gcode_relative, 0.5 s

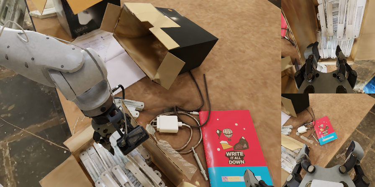R 458 -338 260, 79 22 -57, 29 -96 2, 121. L 360 -1 134, 2 -38 -92, -97 23 -11, 51. Camera 196 -203 714, 46 37 -81, 63 -78 0

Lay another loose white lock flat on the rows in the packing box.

T2 G91 G1 X12.8 Y52.8 Z3.0 A-0.6 B-1.4 C-4.9 S51.9
